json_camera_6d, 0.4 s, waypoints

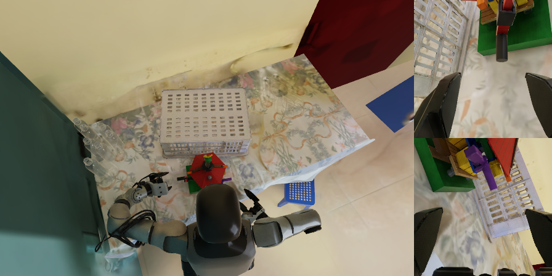R 154 256 1052, -62 -63 47, 33 -75 -57, 75. L -171 187 1062, 65 -20 74, 18 98 10, 60. Camera 1163, 0 -43 -90
{"right": {"position": [0.154, 0.256, 1.052], "rotation": [-0.715, 0.198, -0.670, 0.328, -0.751, -0.573], "gripper": 0.075}, "left": {"position": [-0.171, 0.187, 1.062], "rotation": [0.743, -0.064, -0.666, 0.178, 0.979, 0.104], "gripper": 0.060}}

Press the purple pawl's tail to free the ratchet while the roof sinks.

{"right": {"position": [0.157, 0.256, 1.052], "rotation": [-0.719, 0.206, -0.664, 0.316, -0.754, -0.576], "gripper": 0.075}, "left": {"position": [-0.177, 0.191, 1.064], "rotation": [0.754, -0.076, -0.653, 0.179, 0.979, 0.093], "gripper": 0.060}}
